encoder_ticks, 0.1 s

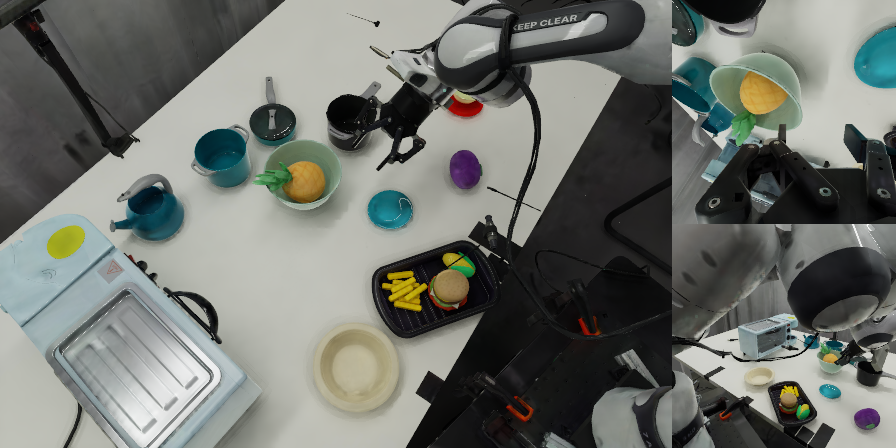R joints -60 57 55 -104 -2 138 -128, 653 0 150, 12 66 -74, -92 -21 -34, 62. Camera 287 389 890, 35 -29 -89, -64 -77 0
1368,2695,2671,867,2029,3614,597,62

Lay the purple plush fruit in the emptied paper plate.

1358,2641,2650,847,1969,3572,557,61
